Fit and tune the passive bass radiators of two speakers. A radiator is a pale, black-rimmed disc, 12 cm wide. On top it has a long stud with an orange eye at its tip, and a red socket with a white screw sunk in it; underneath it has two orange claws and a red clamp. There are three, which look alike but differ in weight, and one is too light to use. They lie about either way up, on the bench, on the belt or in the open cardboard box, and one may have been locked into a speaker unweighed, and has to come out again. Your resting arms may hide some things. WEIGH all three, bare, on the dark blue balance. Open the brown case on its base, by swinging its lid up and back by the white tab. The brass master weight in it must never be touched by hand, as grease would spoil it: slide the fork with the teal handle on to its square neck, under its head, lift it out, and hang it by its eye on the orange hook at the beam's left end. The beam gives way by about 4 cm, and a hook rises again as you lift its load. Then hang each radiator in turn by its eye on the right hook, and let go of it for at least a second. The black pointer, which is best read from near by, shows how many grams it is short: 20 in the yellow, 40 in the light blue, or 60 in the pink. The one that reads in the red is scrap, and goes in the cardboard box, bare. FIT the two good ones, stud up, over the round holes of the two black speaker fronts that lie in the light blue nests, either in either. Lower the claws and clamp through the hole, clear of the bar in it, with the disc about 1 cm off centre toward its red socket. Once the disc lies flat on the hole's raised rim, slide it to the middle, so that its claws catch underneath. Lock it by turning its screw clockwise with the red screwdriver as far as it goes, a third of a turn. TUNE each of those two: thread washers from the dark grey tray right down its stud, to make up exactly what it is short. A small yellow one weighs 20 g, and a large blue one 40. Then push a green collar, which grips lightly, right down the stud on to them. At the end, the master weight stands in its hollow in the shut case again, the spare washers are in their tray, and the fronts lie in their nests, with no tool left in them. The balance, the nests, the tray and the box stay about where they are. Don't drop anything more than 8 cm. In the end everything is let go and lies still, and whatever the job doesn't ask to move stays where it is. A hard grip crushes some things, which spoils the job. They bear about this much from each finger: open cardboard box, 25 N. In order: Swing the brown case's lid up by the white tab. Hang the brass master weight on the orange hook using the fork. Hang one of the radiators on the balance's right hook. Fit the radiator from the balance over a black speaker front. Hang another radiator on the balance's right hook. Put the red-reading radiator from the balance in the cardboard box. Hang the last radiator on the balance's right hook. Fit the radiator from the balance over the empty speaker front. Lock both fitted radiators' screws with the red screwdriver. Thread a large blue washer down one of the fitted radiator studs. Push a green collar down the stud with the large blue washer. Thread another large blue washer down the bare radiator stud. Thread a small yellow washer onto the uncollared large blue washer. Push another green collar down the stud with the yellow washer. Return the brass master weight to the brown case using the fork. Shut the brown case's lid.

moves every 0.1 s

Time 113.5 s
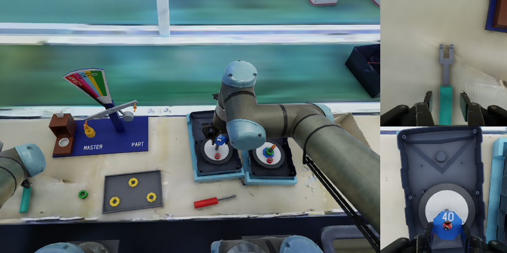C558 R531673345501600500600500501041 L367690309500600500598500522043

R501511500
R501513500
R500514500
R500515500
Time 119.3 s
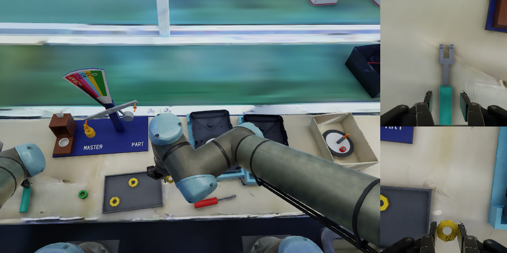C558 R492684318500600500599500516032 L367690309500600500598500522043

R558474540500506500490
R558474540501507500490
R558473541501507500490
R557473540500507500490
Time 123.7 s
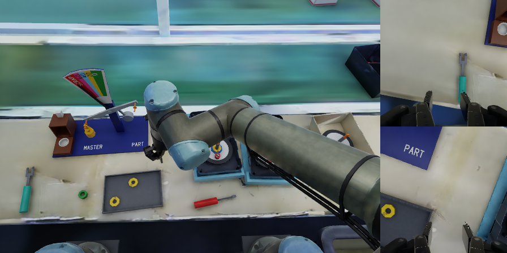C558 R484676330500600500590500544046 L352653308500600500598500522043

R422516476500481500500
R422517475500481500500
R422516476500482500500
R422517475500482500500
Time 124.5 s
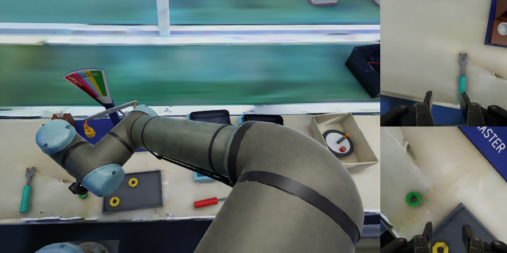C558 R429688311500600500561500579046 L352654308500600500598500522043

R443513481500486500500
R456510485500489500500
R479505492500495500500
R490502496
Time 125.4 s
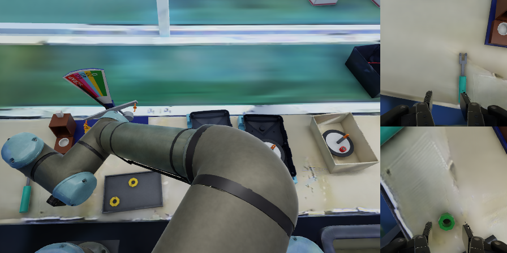C558 R415691306500600500542500591046 L352654308500600500598500522043

R499501500500474500500
R499500500500476500500
R499500500500481499500
R499500500500491499500
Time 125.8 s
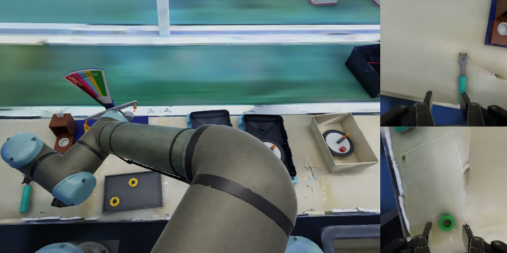C558 R415691306500600500516500599046 L352654308500600500598500522043

R500501500500495500500
hold
hold
hold
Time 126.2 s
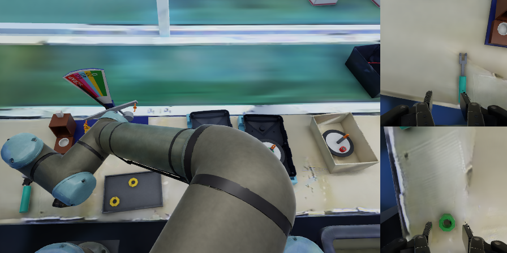C558 R415692306500600500514500599046 L352654308500600500598500522043

hold
R499507500
R499516500
R500522500
R501523499
R501517499
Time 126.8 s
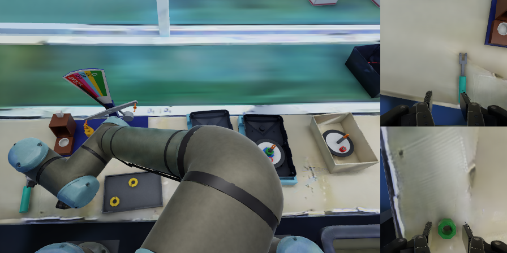C558 R415698306500600501514500599046 L352654308500600500598500522043

R501513500
R501506500499500499460
R500503500499500499460
R500501499500500499460
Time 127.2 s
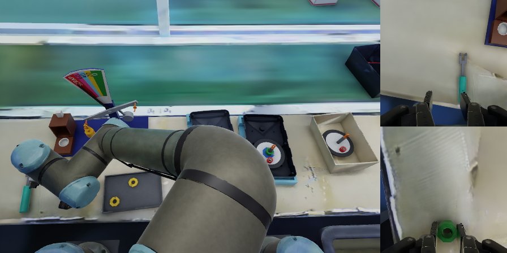C558 R415700306500600500514500599028 L352654308500600500598500522043

R500502500500500500471
R500502500500500500474
R500502499500500500474
R501502499500500500474
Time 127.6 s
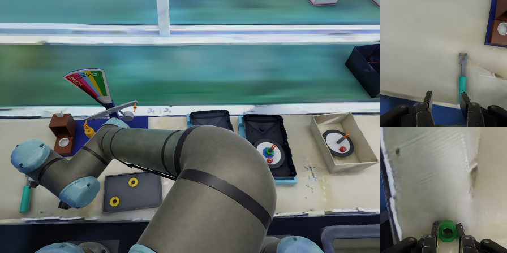C558 R414700306500600500514500599027 L352654308500600500598500522043

hold
R501502499
R501501499
R501501499
R501501499
R501501499
R501501499
R501501499
R506489501500502499490
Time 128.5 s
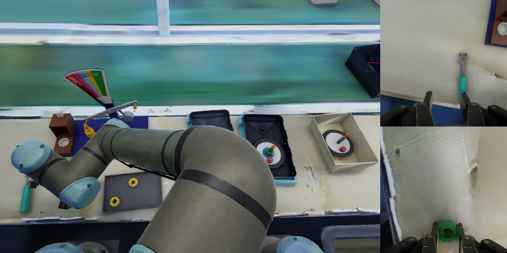C558 R415699306500600500514500599027 L352654308500600500598500522043

R510476502500503499490
R533471510500512500490
R553475517500518500490
R571480523500525500490
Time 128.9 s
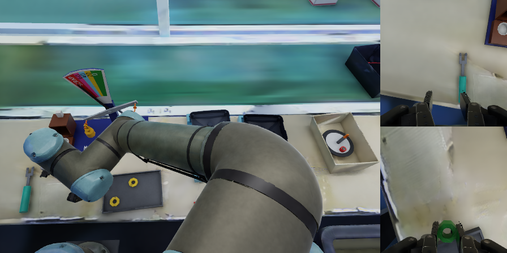C558 R428691310501600500530500596027 L352654308500600500598500522043

R572480524500525500490
R574481524501526501490
R574481524501525501490
R573481524501525500490
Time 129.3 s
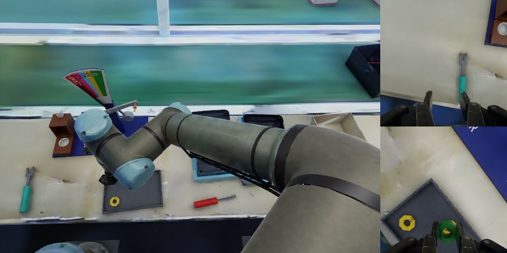C558 R454685320500600500558500582027 L352654308500600500598500522043

R573481524500525500490
R574481524500526500490
R575481524500526500490
R574481524500526500490
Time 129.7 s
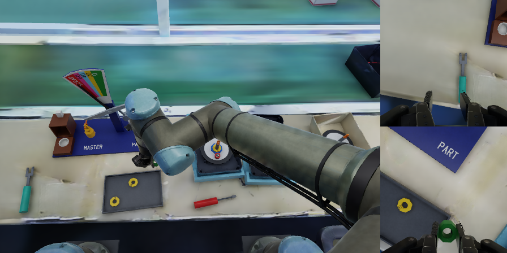C558 R477679328500600500578500562027 L352654308500600500598500522043

R574482523500525500490
R574482523501526500490
R574482523501526500490
R574482523500526500490
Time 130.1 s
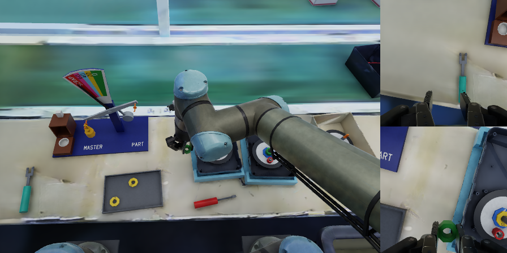C558 R503673337500600501594500534027 L352654308500600500598500522043

R575482523500525500490
R565486520500522500490
R556490518500519500490
R534505510500512500490
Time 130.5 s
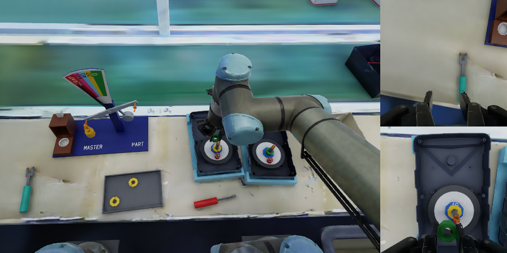C558 R529668346500600500600500504027 L352654308500600500598500522043

R518515506500507500490
R503515501
R501507501
hold
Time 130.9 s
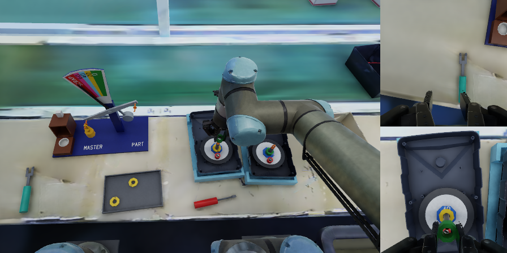C558 R531672347500600500600500501027 L352654308500600500598500522043

hold
R500504499500499500490
R500507498
R500511499
R500512500
R500513500
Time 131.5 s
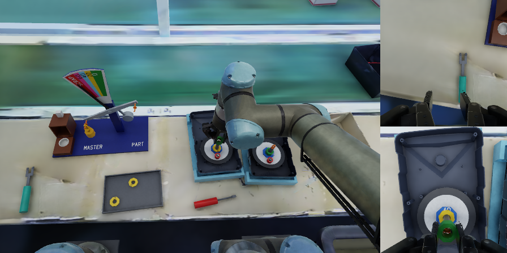C558 R531675347500600500600500501027 L352654308500600500598500522043

R500513500
R500515500
R499516500
R498519500
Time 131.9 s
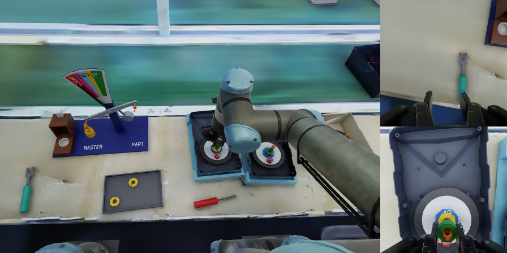C558 R531681347500600500600500501027 L352654308500600500598500522043

R497520501
R497517500
R498512500
R499507499
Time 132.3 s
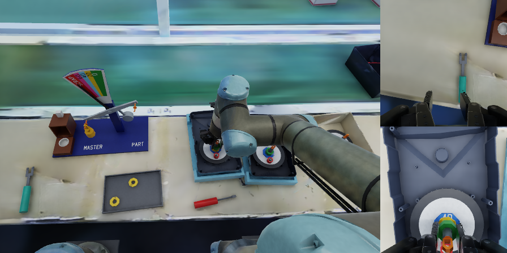C558 R530686347500600500600500501027 L352654308500600500598500522043

R500505500
R500502500
hold
R500501500500500500515
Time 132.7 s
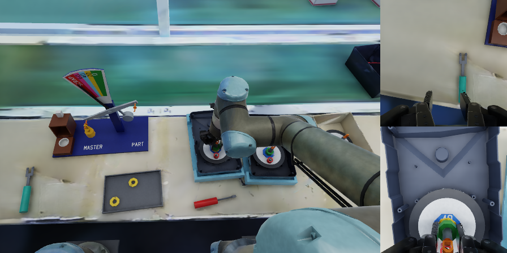C558 R530687347500600500600500501027 L352654308500600500598500522043

R500501500500500500515
R500501500500500500515
R500500500500500500510
hold
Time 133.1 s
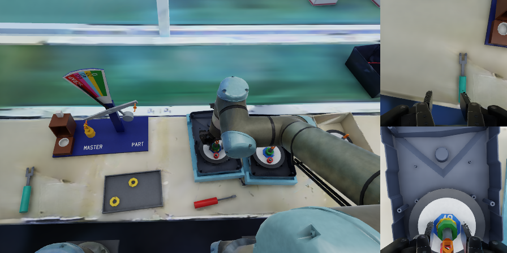C558 R530687347500600500600500501042 L352654308500600500598500522043

hold
R500484500 L506512500
R500469500 L511525500
R500445501 L520546500
R500434501 L524557500
